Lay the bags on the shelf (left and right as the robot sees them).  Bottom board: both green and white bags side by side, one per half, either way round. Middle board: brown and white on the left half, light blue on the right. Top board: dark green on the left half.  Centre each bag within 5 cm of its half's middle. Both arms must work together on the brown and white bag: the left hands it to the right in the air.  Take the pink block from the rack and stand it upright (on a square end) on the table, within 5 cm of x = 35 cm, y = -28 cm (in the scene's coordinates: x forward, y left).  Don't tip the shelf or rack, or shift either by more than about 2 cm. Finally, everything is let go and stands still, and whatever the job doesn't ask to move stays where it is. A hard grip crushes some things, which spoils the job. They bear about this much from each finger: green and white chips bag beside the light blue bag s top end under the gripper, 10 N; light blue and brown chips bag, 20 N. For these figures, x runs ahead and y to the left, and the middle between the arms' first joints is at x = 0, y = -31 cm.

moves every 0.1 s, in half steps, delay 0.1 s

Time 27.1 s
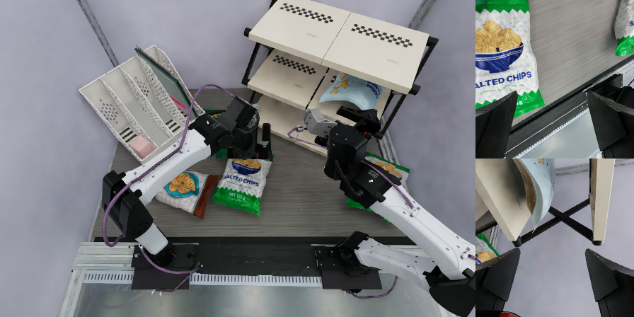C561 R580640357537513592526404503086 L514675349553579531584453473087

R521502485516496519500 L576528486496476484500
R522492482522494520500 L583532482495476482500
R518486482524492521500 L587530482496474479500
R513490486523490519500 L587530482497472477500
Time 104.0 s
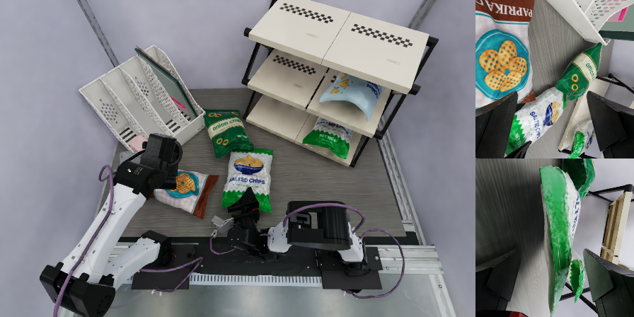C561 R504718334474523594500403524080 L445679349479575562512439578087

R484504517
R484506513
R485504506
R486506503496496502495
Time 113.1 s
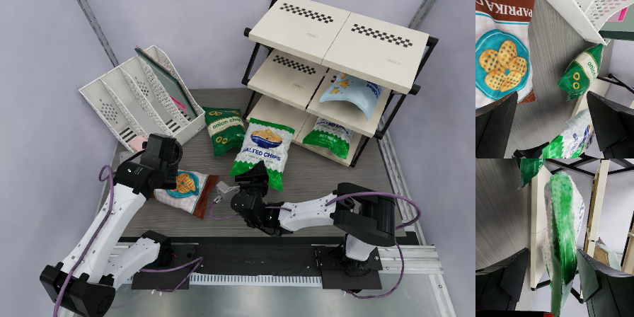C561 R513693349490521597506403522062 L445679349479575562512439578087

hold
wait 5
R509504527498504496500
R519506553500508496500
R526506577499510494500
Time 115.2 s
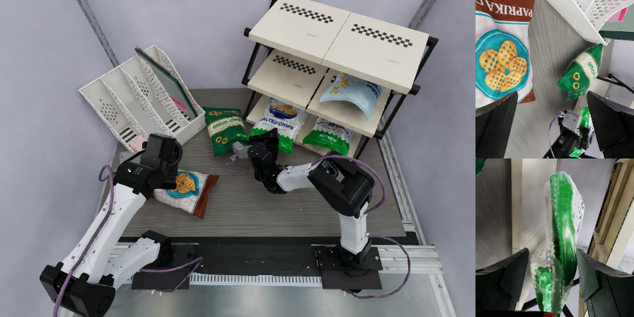C561 R530702389507525596499403525062 L445679349479575562512439578087

R507492588510488515500
R504490581512488514500
R504494577512488514500
R501496567511488512500
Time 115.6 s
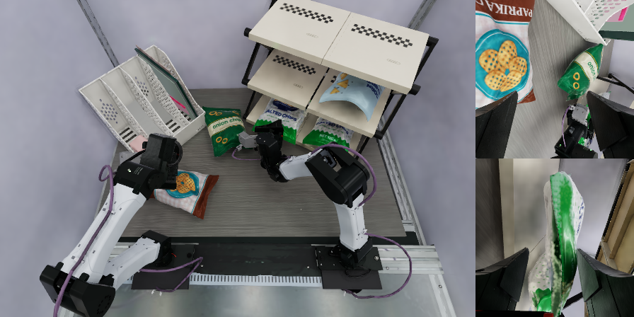C561 R535706403506527596501404527062 L445679349479575562512439578087

R496494554511488512500
R497490547513490511500
R494484541514492511500
R493480539515494512500
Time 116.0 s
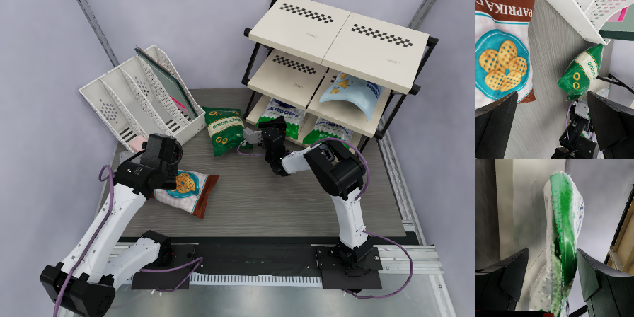C561 R538710408503528596501404528062 L445679349479575562512439578087

R495478534514494511500
R494480528512494510500
R495482525512494510500
R494484523511496508500
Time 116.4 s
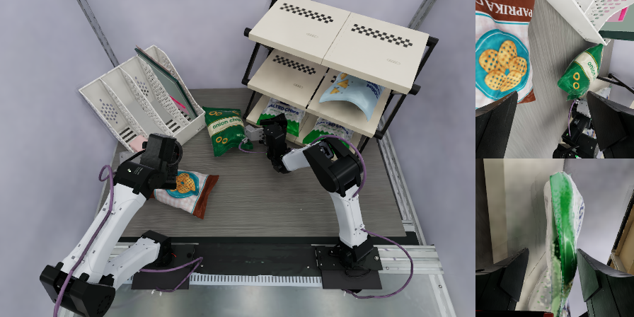C561 R539711413502526596502404526062 L445679349479575562512439578087

R496486522511496508500
R496488522511496508500
R495488516508496507500
R493486513508496507500
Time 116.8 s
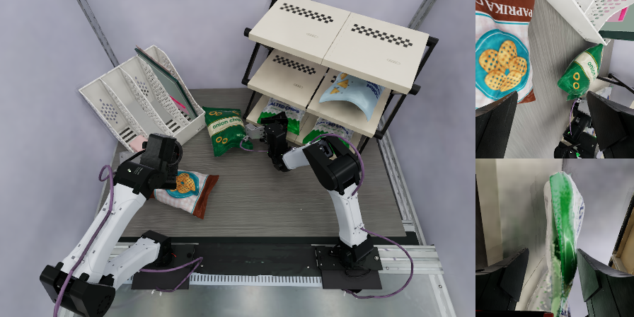C561 R540712415502525597503403525062 L445679349479575562512439578087

R491486509507496505500
R490486507507496505500
R490486507507496505500
R490486507507496505500
R492486506507496505500
R492486506507496505500
R492486506507496505500
R492486506507498505500
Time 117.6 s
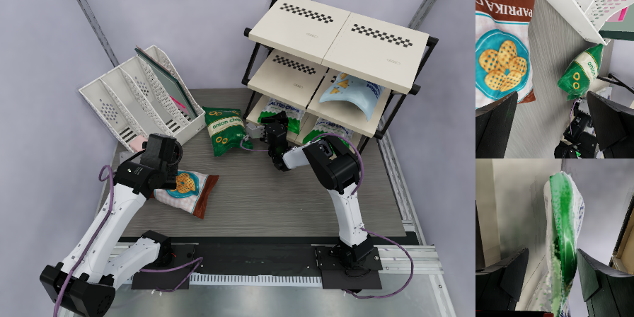C561 R540712416502525597503403525062 L445679349479575562512439578087

R494486505507498505500
R494486505505498506500
R493486504505498506500
R493486504505498506500
R493486504505498506500
R493486504505498506500
R493486504507498505500
R493486504507498505500
R495486503505498506500
R495486503505498504500
R496486505505498504500
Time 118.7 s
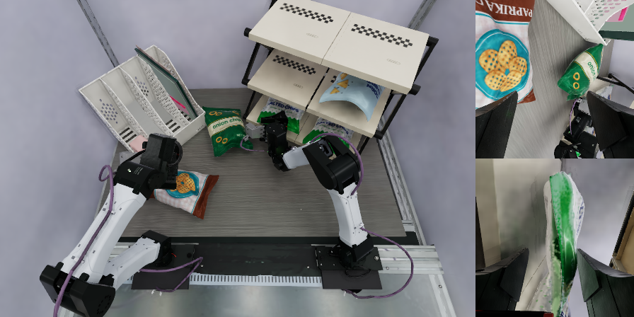C561 R539712416500524597503403524062 L445679349479575562512439578087

R497488504505500504500
R497490504506500504525
R497492504506500504525
R496496502505500504519
R499510498
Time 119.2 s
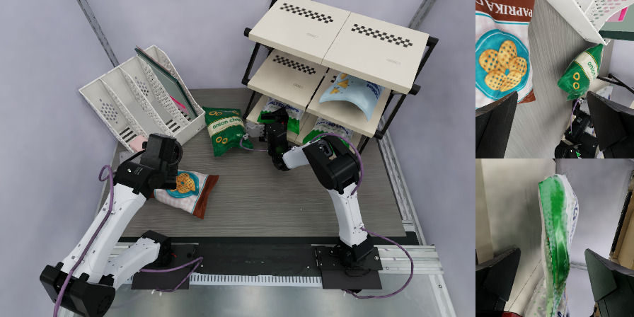C561 R539709417500521598505402521086 L445679349479575562512439578087

R501514497
R501516497
R500514478
R499512455
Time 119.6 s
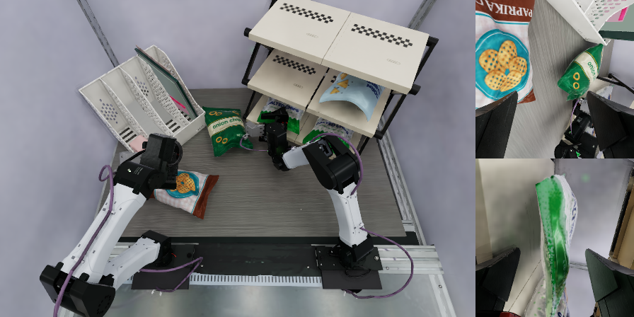C561 R539710417500521598505402521086 L445679349479575562512439578087

R501514428
R503514406
R502510391493502499500
R503504388
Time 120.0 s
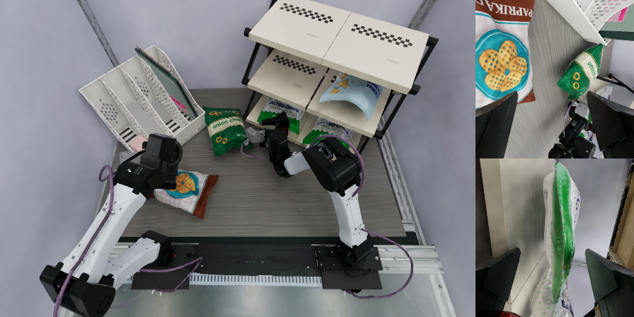C561 R539711409498520598504402520085 L445679349479575562512439578087

R505502401496504502500
R502500404497506513500
R502486411500508527500
R496474428502508544500
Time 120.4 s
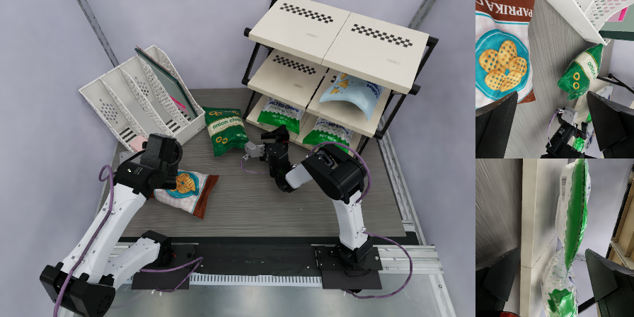C561 R538713395497524597502403524086 L445679349479575562512439578087

R492468446504510556500
R490476463501510563500
R492490466497510564500
R491500464494508562500
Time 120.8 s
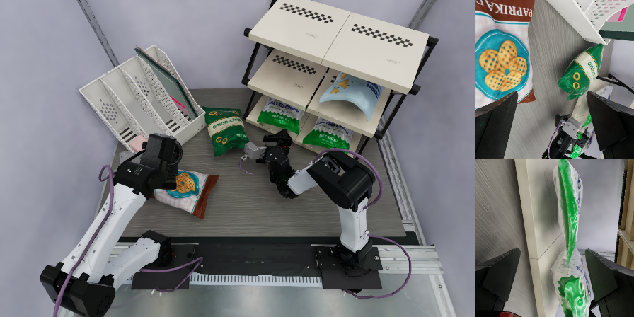C561 R535709389494520598529407521086 L445679349479575562512439578087

R486506464491506561500
R483510464489504562500
R479512464487504563500
R477512464486502564500
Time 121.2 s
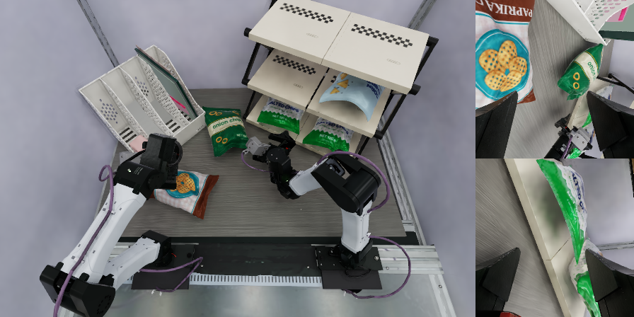C561 R533708387493520598555419520086 L445679349479575562512439578087

R475512465485500562500
R475512465485500562500
R475514464484500560500
R475516464482500561500
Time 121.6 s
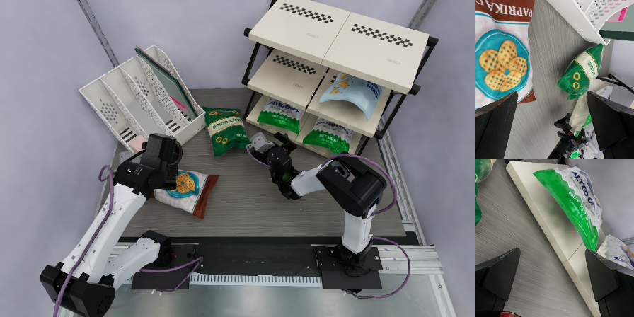C561 R529707386489520597576439521086 L445679349479575562512439578087

R472516463482500561500
R472514463482500561500
R473512465482500561500
R472512463479500560500
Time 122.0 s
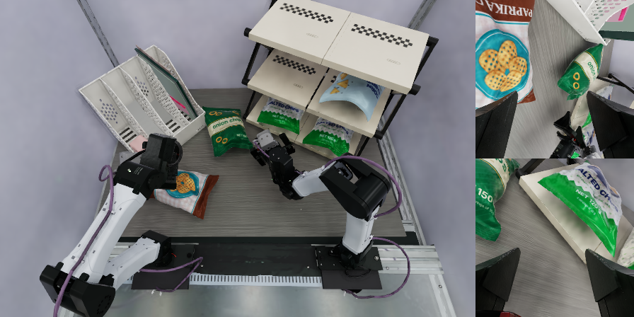C561 R526708384484521597590463522086 L445679349479575562512439578087

R474512462479500560500
R475512464477500561500
R475512464477500561500
R475514464477502559500
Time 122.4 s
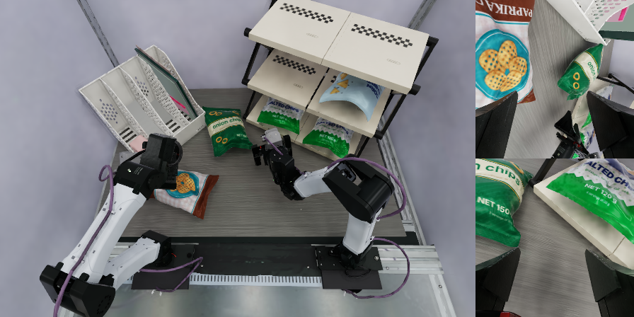C561 R522707382480521596597488523086 L445679349479575562512439578087

R475512465477502559500
R477512464477502559500
R477510464474502558500
R478508466474502558500
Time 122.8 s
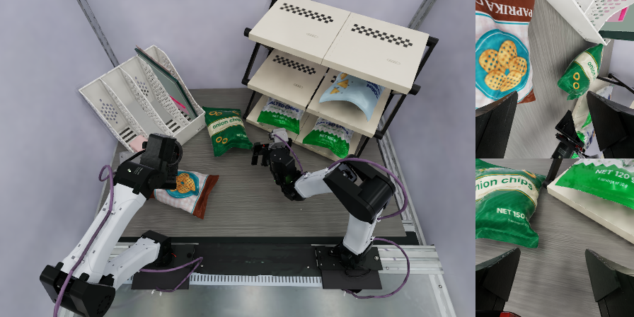C561 R517708380475523594596520520086 L445679349479575562512439578087

R479504468475504560500
R481506467474504558500
R481508467474504558500
R482506469471504558500
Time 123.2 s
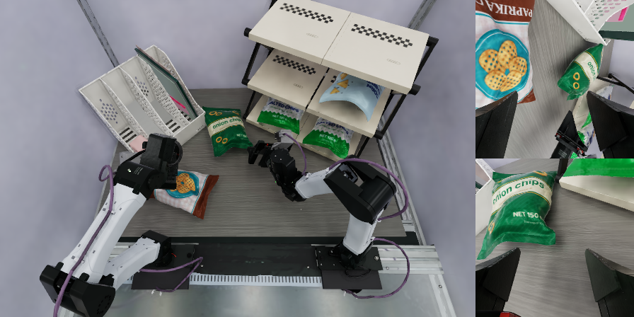C561 R513707378470525592587547516086 L445679349479575562512439578087

R481504472472504559500
R481506472471504558500
R482506469471504558500
R482510469470506556500
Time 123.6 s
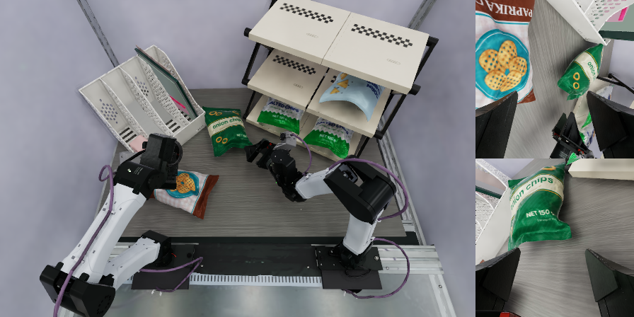C561 R510706377466525591574567509086 L445679349479575562512439578087

R483510471468506557500
R482512473468506557500
R483516475468506555500
R481520476467506553500
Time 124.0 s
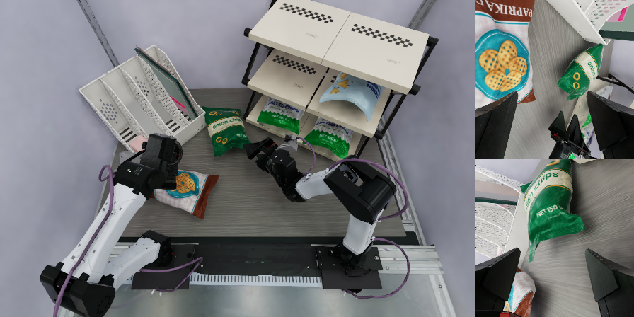C561 R507704375462526589550586496086 L445679349479575562512439578087

R481524476464504552500
R486522478473502539500
R485520480474502536500
R485518483475502535500
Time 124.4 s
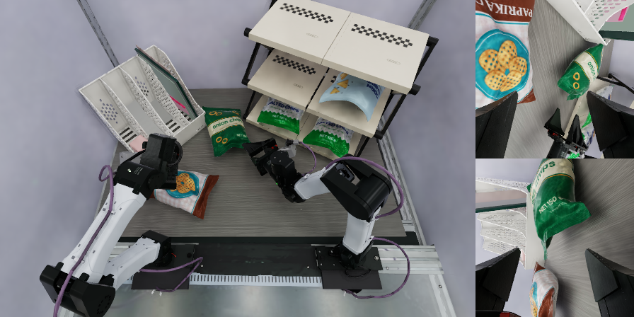C561 R504705374459528587531594485086 L445679349479575562512439578087

R486518485479502529500
R485518488480502526500
R483514493482502525500
R481510494483502524500
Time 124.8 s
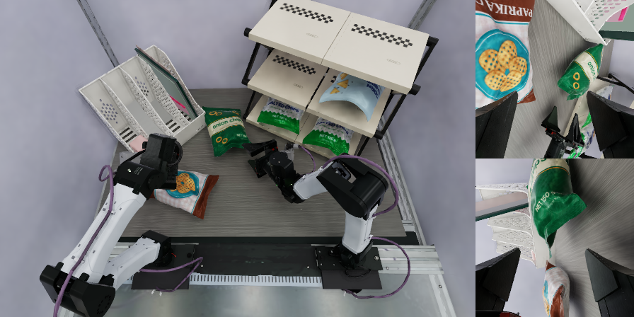C561 R503707374457530585519595476086 L445679349479575562512439578087

R484506495489500517500
R487502493492500511500
R491500491495498507500
R491502491496498505500
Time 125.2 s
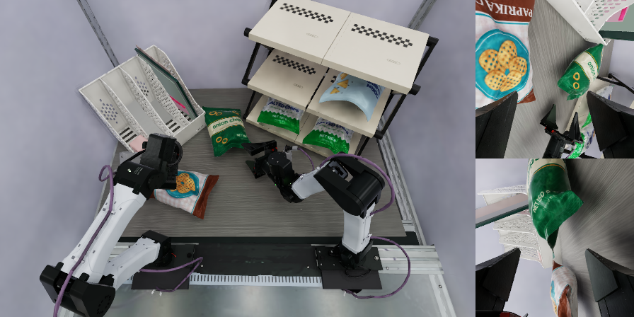C561 R502707375456531585512595472086 L445679349479575562512439578087

R493504490
R493504490
R493504490
R493504490
R493504490
R493504490
R493504490
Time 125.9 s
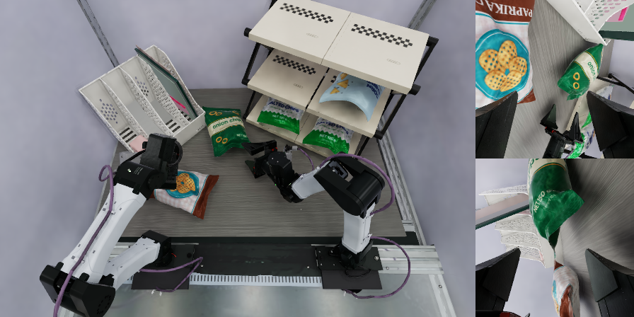C561 R502707375456531584511595471086 L445679349479575562512439578087

R494504492
R497504495
R501506497
R502506499
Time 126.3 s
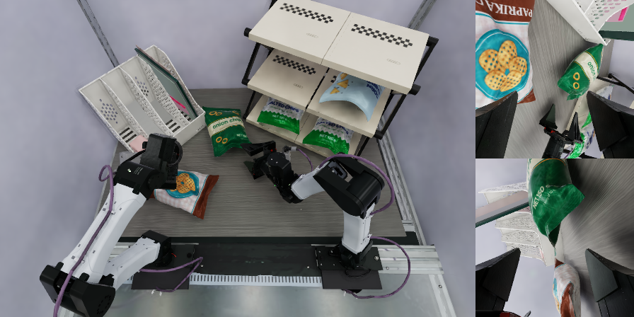C561 R501707374455531584511595471086 L445679349479575562512439578087

R502504499
R502506499
R502506499
R502504499
R502506499
R502504499
R502506499
R486512521500504500500
R475516538501506502500
R473518539501506502500
R481520537500508500500
R489516535500508500500
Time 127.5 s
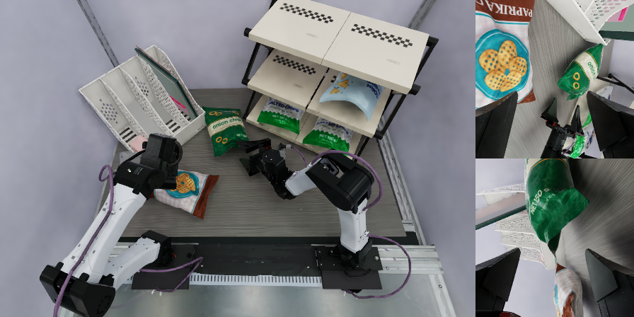C561 R496709378455530584509595471086 L445679349479575562512439578087

R489512539501508502500
R493516535500508500500
R501518529499508498500
R505518527500508496500
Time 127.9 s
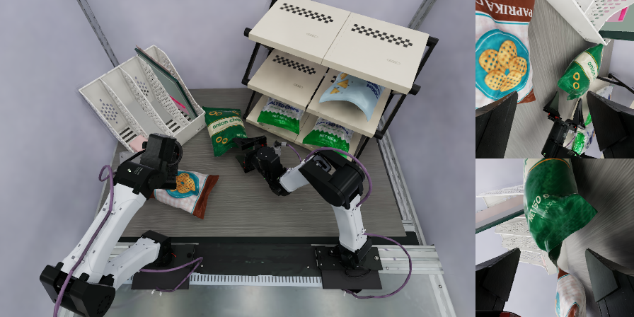C561 R492710382455529584507596471086 L445679349479575562512439578087

R507516526500508496500
R507516528500508496500
R509518527498508496500
R511520526497508495500
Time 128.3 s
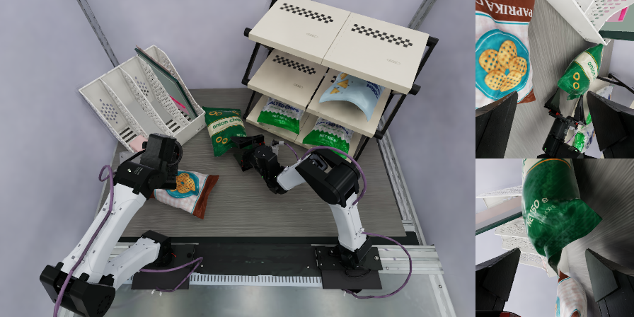C561 R491711385454528584507596472086 L445679349479575562512439578087

R513518520497506495500
R516518514497506495500
R518518513497506495500
R519518511497506495500
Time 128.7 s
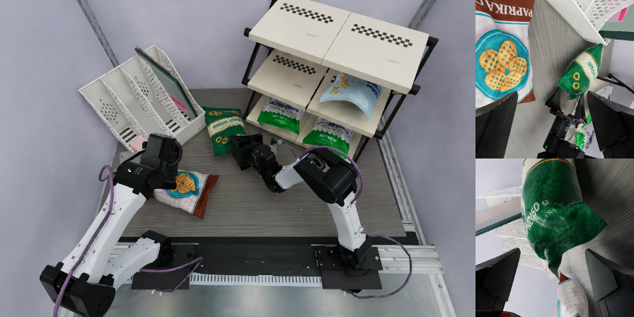C561 R490711385454528585506596472086 L445679349479575562512439578087

R519518511497506495500
R519516511497506495500
R517516511497506495500
R517516511497506495500
R519516511497506495500
R520516512497506495500
R517516511497506495500
R517516511497506495500
R520516512497506495500
R519516511497506495500
R519516511497506495500
R517516511497506495500
R520516512497506495500
R517516511497506495500
R517516511497506495500
R517516511497506495500
R519516511497506495500
R520516512497506495500
R517514511497506495500
R516514510497506495500
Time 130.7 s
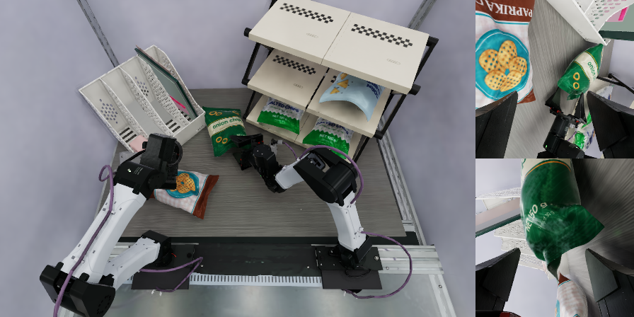C561 R490711386455528585506596472086 L445679349479575562512439578087

R514514509497504495500
R514512509497504495500
R513512507498504496500
R514512509500504496500
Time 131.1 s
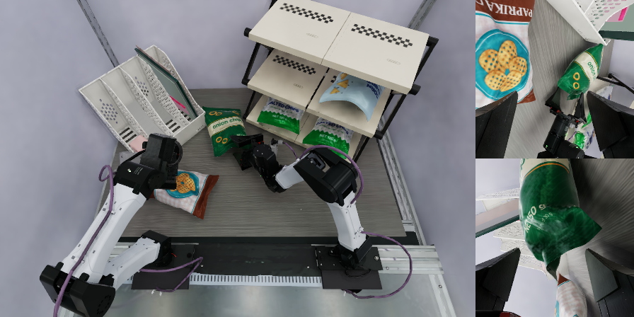C561 R490712386455529585507596471086 L445679349479575562512439578087

R513510507500504496500
R514510509500504496500
R513508507500504496500
R514508509500504496500
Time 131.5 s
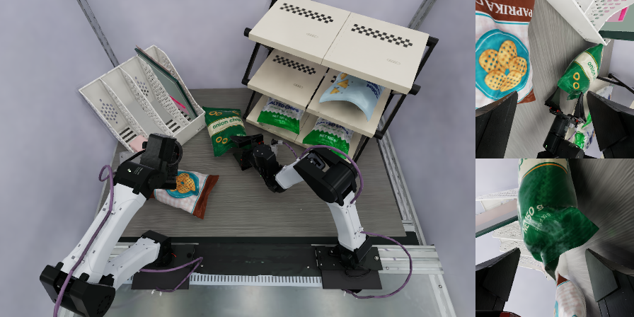C561 R490712386455529585507596471086 L445679349479575562512439578087

R511508508500504496500
R511506508500504496500
R513508507500504496500
R514508509500504496500
R512506510500504496500
R513508507500504496500
R511506508500504496500
R514506509500504496500
R514508509500504496500
R511508508500504496500
R513508507500504496500
R509510518500504496500
R507512526500504496500
R505514531
R506516529498504496500
R506518524497504495500
R505518522497502495500
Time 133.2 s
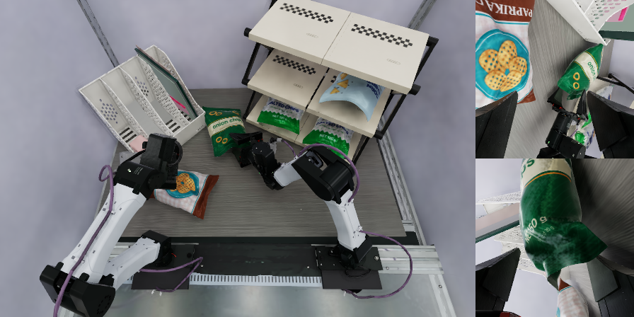C561 R490712390456528585506596472086 L445679349479575562512439578087

R505518522
R507518521
R506518517497502495500
R507516510
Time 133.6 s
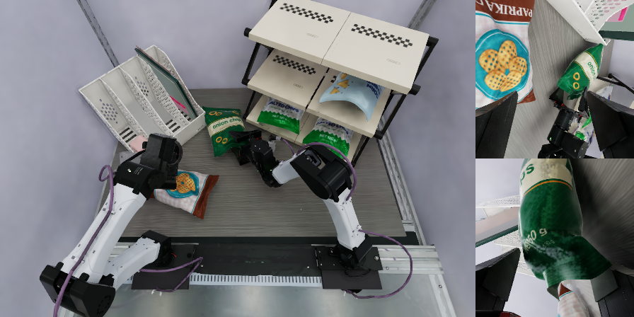C561 R489713392457528586506596472086 L445679349479575562512439578087

R507514505
R506512504497500495460
R506512504497500495460
R507508505500500496460
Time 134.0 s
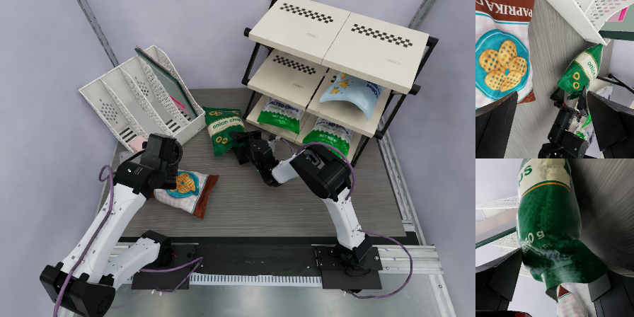C561 R489714393457529585507595471073 L445679349479575562512439578087

R507504505501500497460
R507504505501500497460
R507504505501500497460
R507504505
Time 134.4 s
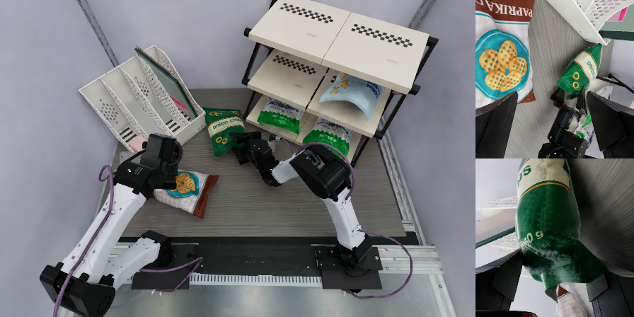C561 R489714393457529585507595471073 L445679349479575562512439578087

R507504505
R506504504
R505504504
R505504504
R505504504
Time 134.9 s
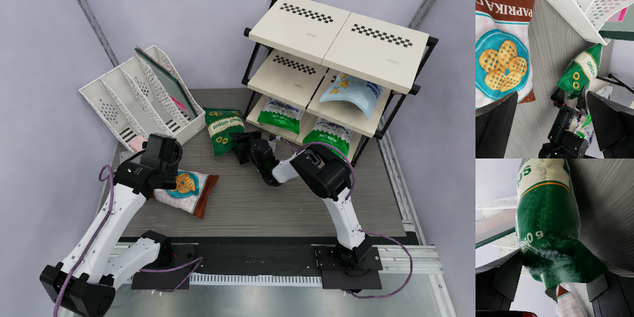C561 R489714393457529585507595471073 L445679349479575562512439578087

R504504503
R504504503
R504504503
R504504503
R504504503
R505504502
R505502502
R504502500
R503504501
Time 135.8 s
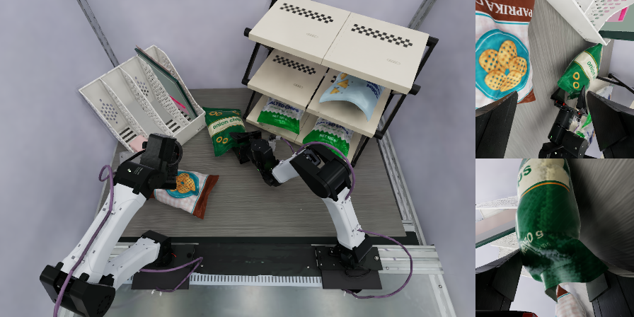C561 R489714393457529585507595471073 L445679349479575562512439578087

R503474501
R503446501
R503412501
R503380501499502503490
R500356500499504521490
R493336504503508541490
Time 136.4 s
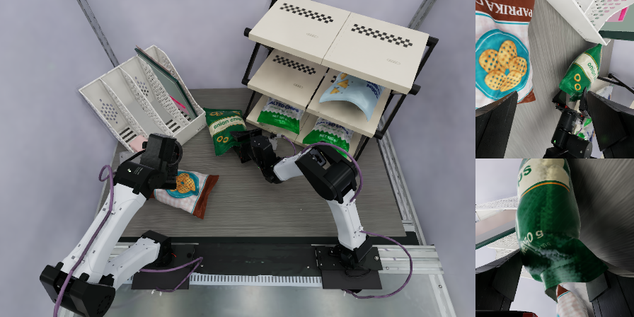C561 R490711393458535584512594467073 L445679349479575562512439578087

R490354507506508542490
R490338507510508549490
R490326503510506554490
R491342500510504546490
